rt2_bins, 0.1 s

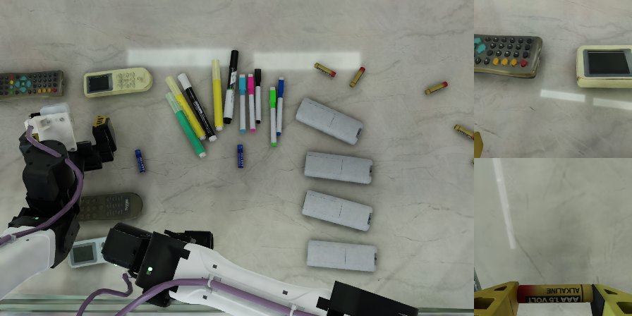R 129 78 32, -2 -5 -100, 100 -3 -2, 44. L 370 305 50, 83 16 -53, 17 -98 -4, 93. Camera 151 -1 847, 20 1 -98, 0 -100 -1

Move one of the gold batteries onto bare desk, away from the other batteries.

0 129 129 123 127 128 127 153 128 128 128 128 128 128 0
